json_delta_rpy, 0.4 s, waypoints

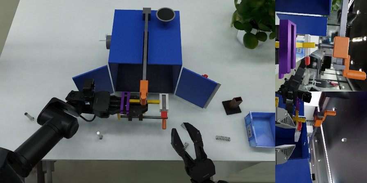R 400 -126 142, 81 43 39, 47 -89 0, 40. L 482 -5 137, -3 -100 -1, -100 3 9, 12. Camera 159 4 871, 46 2 -89, 1 -100 -1

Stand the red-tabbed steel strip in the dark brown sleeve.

{"right": {"position": {"x": 0.0, "y": 0.0, "z": -0.2}, "rotation": {"roll": 0.0, "pitch": -0.1, "yaw": 0.0}}, "left": {"position": {"x": 1.9, "y": 0.0, "z": -0.8}, "rotation": {"roll": 0.4, "pitch": -1.6, "yaw": 6.0}, "grip": 0.00}}
